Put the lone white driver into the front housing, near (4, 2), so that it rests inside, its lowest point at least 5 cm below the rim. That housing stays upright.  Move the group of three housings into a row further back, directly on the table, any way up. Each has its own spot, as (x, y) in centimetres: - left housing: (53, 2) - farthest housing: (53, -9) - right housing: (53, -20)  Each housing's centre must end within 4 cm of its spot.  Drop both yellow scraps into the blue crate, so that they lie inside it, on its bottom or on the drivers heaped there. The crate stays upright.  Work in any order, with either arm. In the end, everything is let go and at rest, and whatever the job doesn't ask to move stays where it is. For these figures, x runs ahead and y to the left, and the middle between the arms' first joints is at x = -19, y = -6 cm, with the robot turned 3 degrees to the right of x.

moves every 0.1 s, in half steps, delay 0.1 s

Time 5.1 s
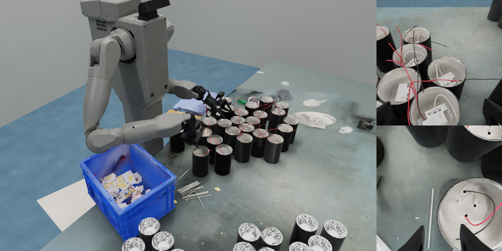C534 R505760577517594530586501449035e392718533 L557740626577537448444500417090e421725709

hold
R500510500
R499520503
R500538507
R501550512e490526543
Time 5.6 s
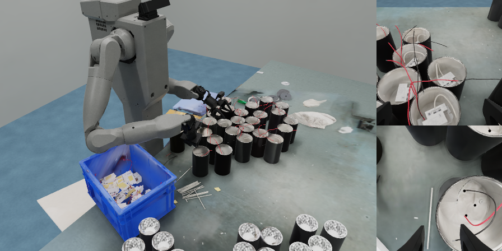C534 R505763577517594530586501449035e392719535 L557740626577537448444500417090e421725709

R503556519e494532552
R504556528
R506540523
R508524512
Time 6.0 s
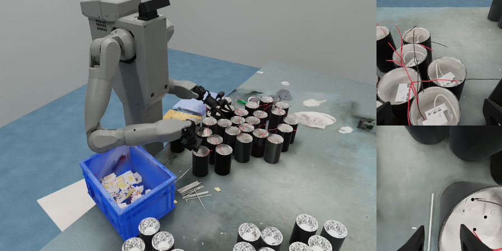C534 R505773581516594530586502450035e391723541 L557740626577537448444500417090e421725709

R507510503501500497465
R506502501501500497465e498508516
R501500502500500500478e497506514
R499502503500500500491
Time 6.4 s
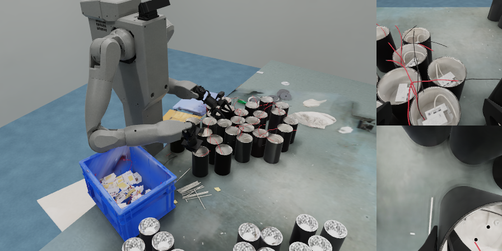C534 R506774580517594530586501449009e391724543 L557740626577537448444500417090e421725709

R502500503500500500491
R501500502500500500491
R503482501
R501464502
R501452502
